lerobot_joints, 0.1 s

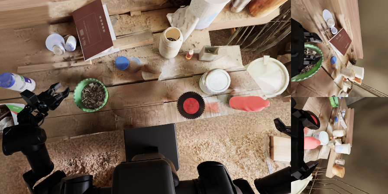R joints 36 -30 -84 -114 -25 42 83, 211 -606 314, 87 32 -38, 35 -94 0, 104. L joints 16 45 34 -125 29 56 -49, 432 396 222, 70 -47 -53, -56 -83 0, 46. Camera 287 -45 940, 7 3 -100, -10 -99 -4
{"right_j1.pos": 35.5, "right_j2.pos": -30.4, "right_j3.pos": -83.9, "right_j4.pos": -114.0, "right_j5.pos": -25.1, "right_j6.pos": 42.2, "right_j7.pos": 82.9, "right_grip.pos": 98, "left_j1.pos": 15.6, "left_j2.pos": 45.1, "left_j3.pos": 34.2, "left_j4.pos": -125.0, "left_j5.pos": 28.9, "left_j6.pos": 56.2, "left_j7.pos": -48.5, "left_grip.pos": 44}

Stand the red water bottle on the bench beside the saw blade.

{"right_j1.pos": 35.5, "right_j2.pos": -30.2, "right_j3.pos": -83.9, "right_j4.pos": -114.2, "right_j5.pos": -25.1, "right_j6.pos": 41.9, "right_j7.pos": 82.8, "right_grip.pos": 99, "left_j1.pos": 15.6, "left_j2.pos": 45.1, "left_j3.pos": 34.2, "left_j4.pos": -125.0, "left_j5.pos": 28.9, "left_j6.pos": 56.2, "left_j7.pos": -48.5, "left_grip.pos": 43}
